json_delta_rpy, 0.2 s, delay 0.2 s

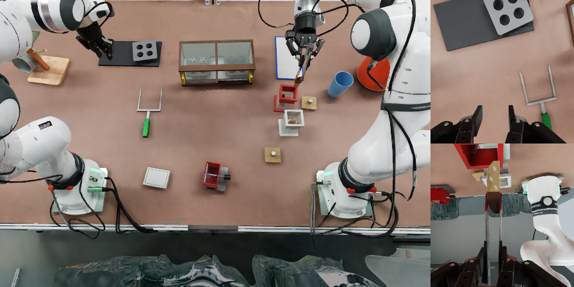R 376 -341 270, -97 6 -25, -7 -100 4, 27. L 427 416 241, 0 0 -100, -25 -97 0, 41. Camera -234 -27 1034, 36 1 -93, 1 -100 -1

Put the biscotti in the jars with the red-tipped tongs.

{"right": {"rotation": {"roll": 0.0, "pitch": 0.1, "yaw": -0.4}, "grip": 0.28}, "left": {"grip": 0.45}}
